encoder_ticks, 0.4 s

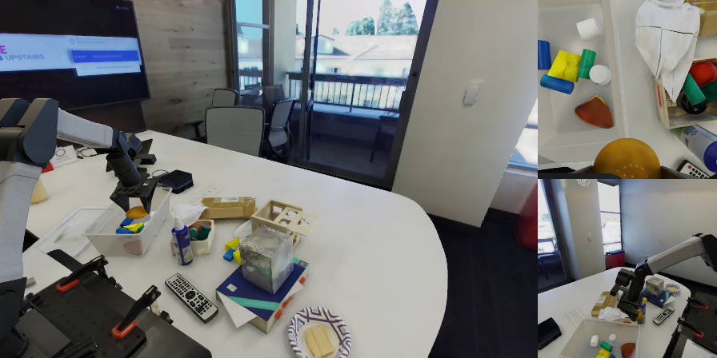R joints 26 126 97 -44 3 2, 405 189 192, 28 8 -96, 39 -92 3, 69. Camera -14 -529 654, 79 43 -44, 48 -88 0
2343,3483,3148,1551,2080,2075,69

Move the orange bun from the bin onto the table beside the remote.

2257,3367,3026,1591,2086,2088,62
